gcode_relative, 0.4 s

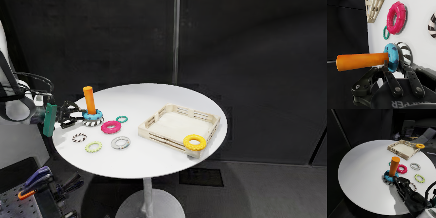R 442 355 58, 93 -5 -37, -37 2 -93, 36. Camera 189 -478 520, 61 63 -48, 72 -69 0

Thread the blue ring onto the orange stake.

G91 G1 X-26.5 Y0.7 Z2.5 A0.2 B0.7 C-0.1 S38.6
